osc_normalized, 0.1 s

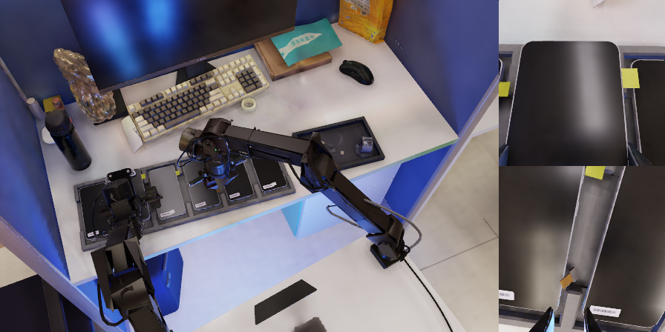R 373 -1 54, 1 1 -100, 0 -100 -1, 21. L 458 227 47, 70 -16 -70, -21 -98 2, 76. Camera -226 225 1209, 45 -24 -86, -48 -88 -1

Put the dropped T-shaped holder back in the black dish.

[0.001, 0.003, -0.002, -0.003, 0.002, 0.004, 0.51, 0.000, 0.000, 0.000, -0.004, 0.001, -0.006, -0.41]
